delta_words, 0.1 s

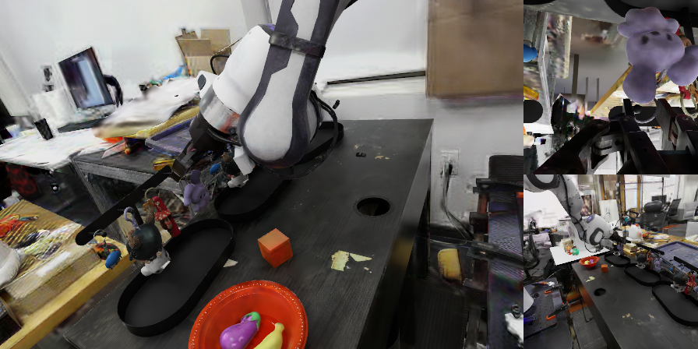R -233 258 574, -74 63 25, -31 0 -95, 29. Camera 449, -11 46 88, 97 22 0

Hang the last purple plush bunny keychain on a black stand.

R left 9 down 4 away 5 tipright 1 close 29
